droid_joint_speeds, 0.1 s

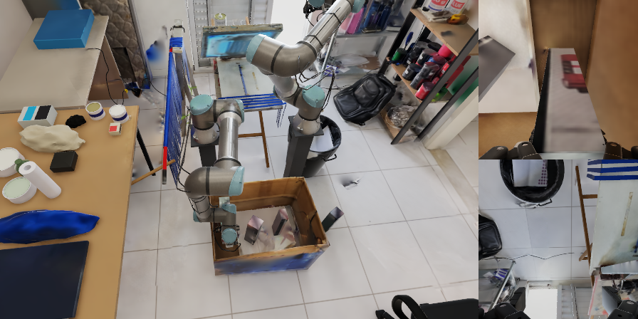R joints 44 -127 111 -95 -71 -41, 372 -348 426, 48 -2 -88, 3 100 -1, 88. L joints 263 -2 99 -154 -95 175, -333 211 -474, 55 3 -84, 0 100 3, 61. Camera -1037 220 1119, 60 -7 -79, -12 -99 0

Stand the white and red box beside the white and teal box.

[0.00, 0.00, 0.00, 0.00, 0.00, 0.00, 0.00, -0.02, 0.13, -0.02, -0.11, -0.01, -0.01, 0.76]
